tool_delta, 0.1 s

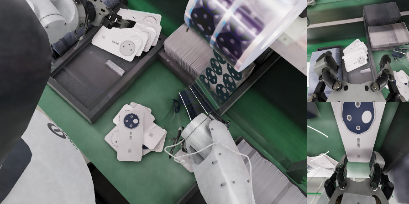R 122 948 144, 0 100 0, 70 0 -71, 70. L -92 719 523, 64 56 52, 62 2 -78, 120. Camera 965, 0 95 32, 100 0 0

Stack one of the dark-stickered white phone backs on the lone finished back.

R500499499500500500496
